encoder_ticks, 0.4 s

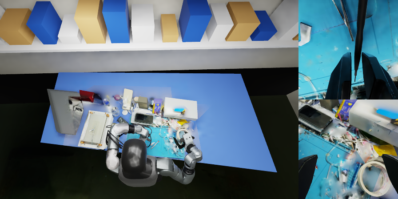R joints 9 -37 -66 -49 15 74 84, 177 -268 204, 73 37 -57, 42 -91 -5, 82. L joints -102 20 -105 3 15 -25 -59, 194 -28 42, -1 1 -100, 45 89 0, 13. Camera 18 -40 1157, 41 -2 -91, -1 -100 2
2147,1631,1296,1488,2222,2887,3002,82,890,2276,850,2085,2219,1766,1372,13

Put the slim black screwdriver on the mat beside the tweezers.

2147,1631,1296,1488,2222,2887,3002,82,906,2426,843,1938,2226,1873,1375,0
